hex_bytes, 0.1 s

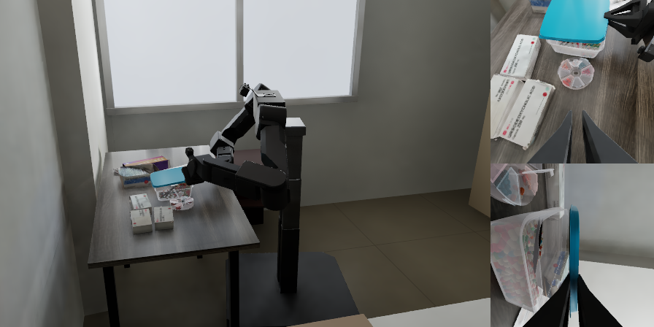R -254 730 1874, -96 8 -28, -6 -99 -10, 8. L -214 674 1628, -34 71 62, 87 0 49, 11. Base. Camera 829, 0 34 94, 100 0 0

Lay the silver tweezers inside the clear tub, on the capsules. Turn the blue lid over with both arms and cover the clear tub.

7FB7897E482A7E8816FFF84D80089481F7517CEE28800800800
